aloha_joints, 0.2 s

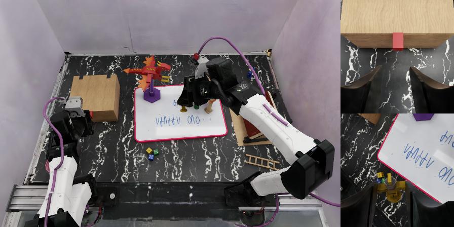R joints 32 80 73 -31 -20 17, 292 -42 253, 45 67 -59, 55 -73 -41, 40. L joints 14 43 22 -9 9 5, 268 348 122, 87 5 -50, 6 -100 0, 41. Camera -168 12 930, 51 -1 -86, 0 -100 1
[0.244, 0.756, 0.389, -0.159, 0.156, 0.092, 0.45, 0.565, 1.391, 1.282, -0.548, -0.349, 0.291, 0.44]

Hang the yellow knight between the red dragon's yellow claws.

[0.247, 0.756, 0.387, -0.159, 0.162, 0.094, 0.46, 0.443, 1.446, 1.230, -0.278, -0.609, 0.084, 0.00]
